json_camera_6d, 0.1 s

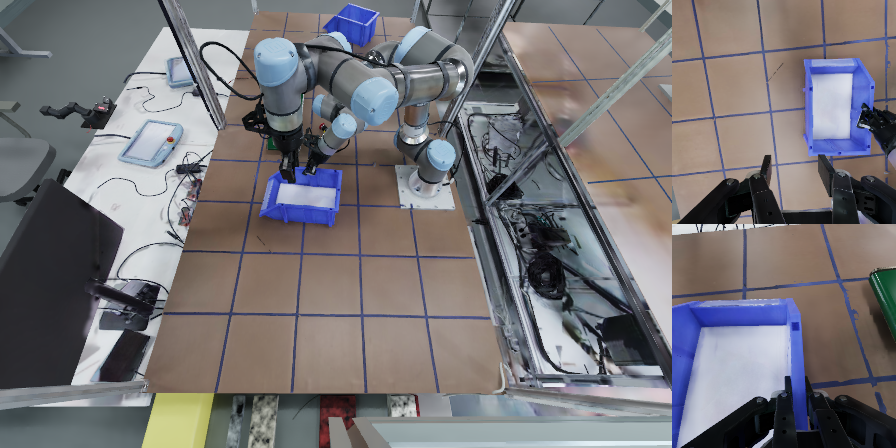R -129 -226 1141, -53 37 77, 9 -87 48, 14. L -118 -144 737, -4 47 88, 9 -87 48, 54. Camera 1019, 4 -48 -88
{"right": {"position": [-0.129, -0.226, 1.141], "rotation": [-0.846, -0.317, -0.428, 0.086, -0.874, 0.477], "gripper": 0.014}, "left": {"position": [-0.118, -0.144, 0.737], "rotation": [-0.995, -0.100, 0.008, 0.092, -0.874, 0.476], "gripper": 0.054}}

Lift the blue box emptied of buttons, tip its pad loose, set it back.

{"right": {"position": [-0.128, -0.236, 1.122], "rotation": [-0.841, -0.360, -0.404, 0.082, -0.823, 0.563], "gripper": 0.000}, "left": {"position": [-0.118, -0.144, 0.737], "rotation": [-0.995, -0.100, 0.008, 0.091, -0.874, 0.476], "gripper": 0.054}}
